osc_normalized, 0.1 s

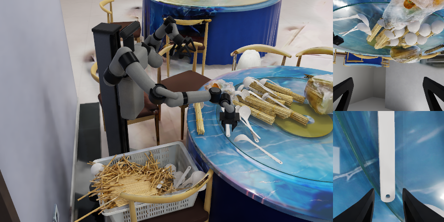R 584 -69 52, 4 5 -100, 97 23 5, 35. L 272 253 309, 79 -2 -61, 0 100 -3, 89. Camera 767 -1506 1136, -29 77 -56, 94 35 0

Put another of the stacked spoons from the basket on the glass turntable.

[0.003, 0.001, 0.015, 0.000, 0.000, 0.000, 0.19, 0.000, 0.000, 0.000, 0.000, 0.000, 0.000, -0.98]
